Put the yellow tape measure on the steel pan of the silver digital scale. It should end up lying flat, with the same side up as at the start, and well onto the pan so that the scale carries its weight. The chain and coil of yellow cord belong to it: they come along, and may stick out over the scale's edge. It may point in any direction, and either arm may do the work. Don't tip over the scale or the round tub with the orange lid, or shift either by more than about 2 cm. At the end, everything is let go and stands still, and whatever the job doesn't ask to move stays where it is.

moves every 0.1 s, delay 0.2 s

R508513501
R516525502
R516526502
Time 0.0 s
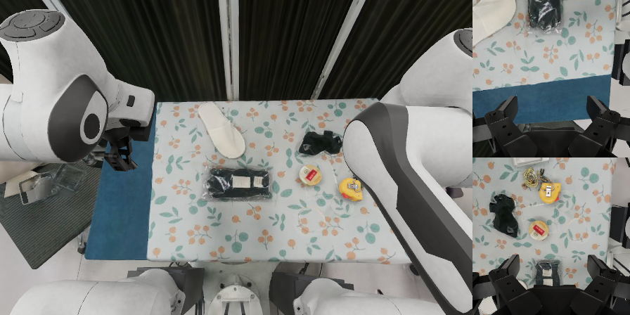C568 R568636303501600503493503400085e559554182 L443636312499600500491500400085e435553194

R522535501499501500500
R526539502
R529544503499501500500
R523536502
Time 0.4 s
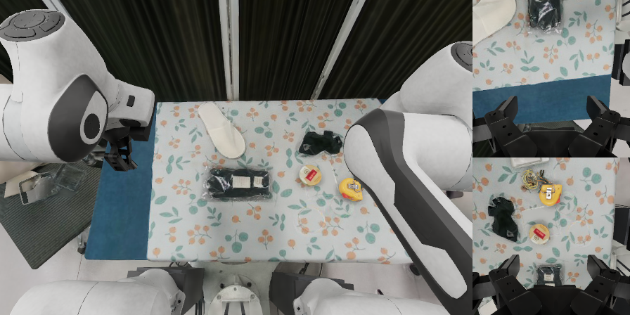C568 R572642303500600503491503401085e558552185 L443636312499600500491500400085e435553194

R523537501
R524539502498500499500
R528544502
R523536501
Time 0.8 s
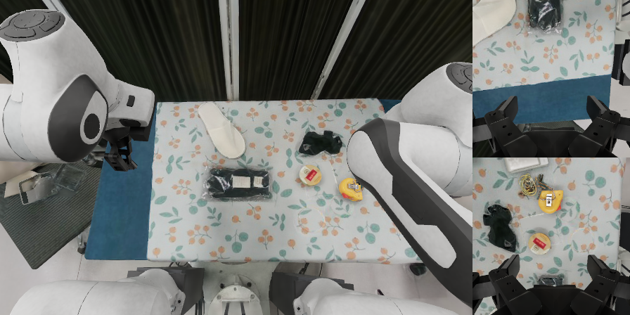C568 R578652304500600503488503401085e559550190 L443636312499600500491500400085e435553194

R523539501
R524541502499500500500
R526545502
R522538500
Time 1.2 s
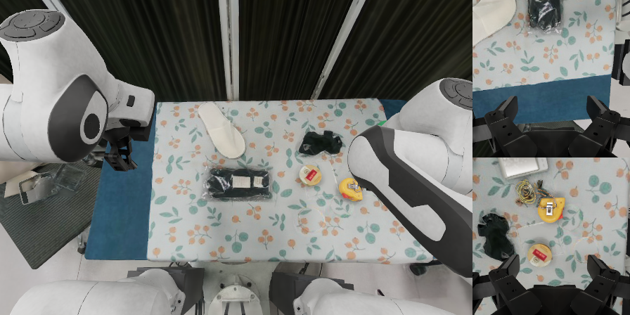C568 R584662305500600502487502401085e560548199 L443636312499600500491500400085e435553194

R522540500498500499500
R522542501
R523545501
R519537499
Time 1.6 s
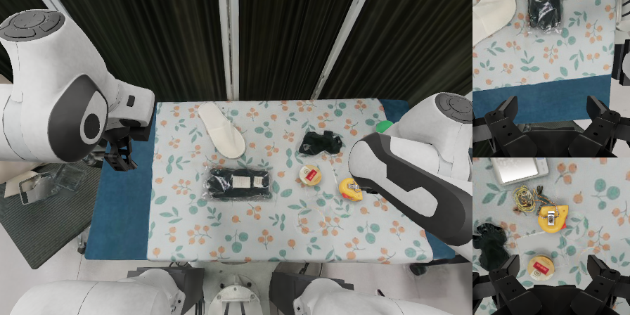C568 R589672306500600502485502401085e563546208 L443636312499600500491500400085e435553194

R517535498498499500500
R514531499
R513529500499500500500
R512526500
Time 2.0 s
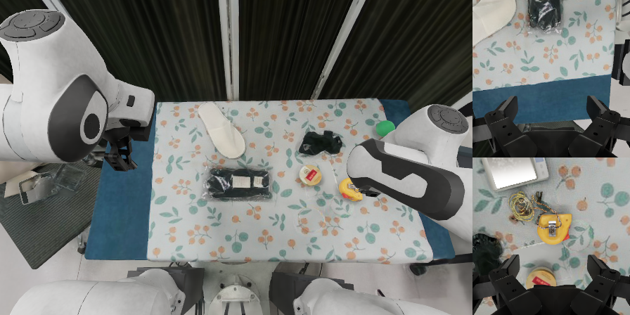C568 R593682306500600501484501401085e565545219 L443636312499600500491500400085e435553194

R510522500
R508519501
R507516501
R506515502
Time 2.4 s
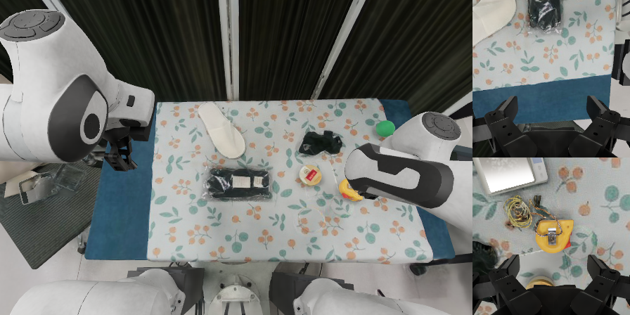C568 R595688305500600501484501401085e567545226 L443636312499600500491500400085e435553194

R506515502
R506515501
R506515501
R505512501
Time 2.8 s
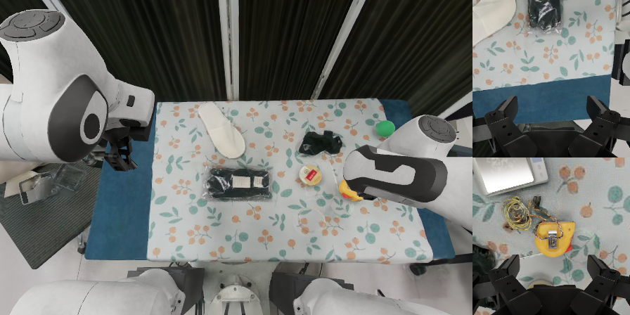C568 R596691305500600501484501401085e568546229 L443636312499600500491500400085e435553194

R505509501
R504507501
R504505501
R504505501
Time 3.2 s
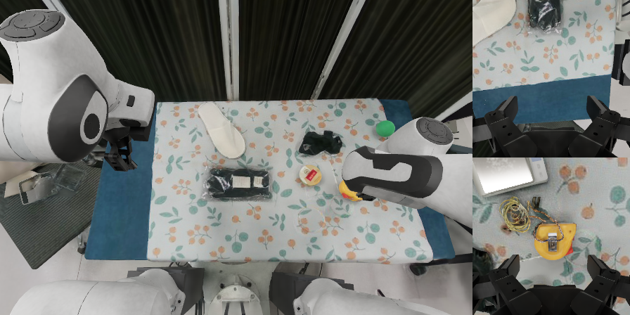C568 R596693305500600500484500401085e569546232 L443636312499600500491500400085e435553194

R504505501
R503505501
R502504501
R500502501
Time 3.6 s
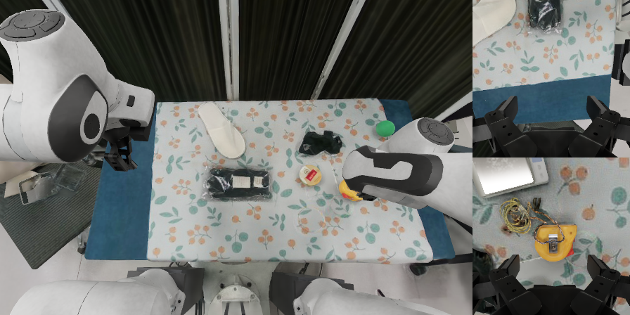C568 R597694306500600501484501401085e569546233 L443636312499600500491500400085e435553194

hold
hold
R498499500
hold
